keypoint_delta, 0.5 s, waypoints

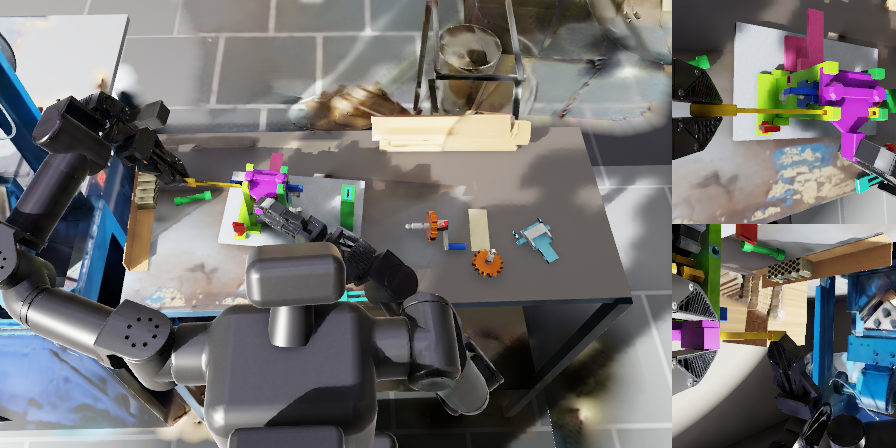R -168 1096 714, -82 -2 57, 0 -100 -4, 26. L -356 1078 781, 50 87 -5, -9 0 -100, 12. Camera 1276, 0 85 52, 100 0 0

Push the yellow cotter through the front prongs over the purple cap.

R500500500500486499500514500 L513500499499500510497500486
